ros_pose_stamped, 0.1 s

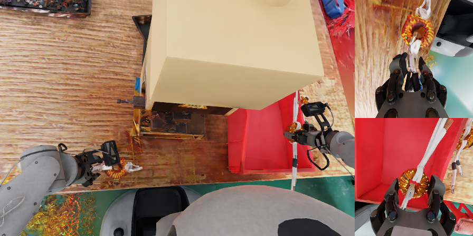R 294 -411 167, 41 9 -91, 17 -99 -2, 76. L 197 288 86, 6 -33 -94, -96 -28 4, 26. Camera 151 196 880, 26 -22 -94, -6 -97 22
right_pose: {position: {x: 0.2940, y: -0.4113, z: 0.1669}, orientation: {x: -0.973, y: -0.081, z: -0.213, w: 0.026}}
right_gripper: {position: 0.0757}
left_pose: {position: {x: 0.1969, y: 0.2880, z: 0.0857}, orientation: {x: 0.790, y: -0.589, z: 0.123, w: 0.117}}
left_gripper: {position: 0.0263}

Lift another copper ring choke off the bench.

right_pose: {position: {x: 0.3178, y: -0.3988, z: 0.1710}, orientation: {x: -0.973, y: -0.034, z: -0.228, w: 0.019}}
right_gripper: {position: 0.0344}
left_pose: {position: {x: 0.1987, y: 0.2507, z: 0.0875}, orientation: {x: 0.765, y: -0.619, z: 0.125, w: 0.123}}
left_gripper: {position: 0.0000}
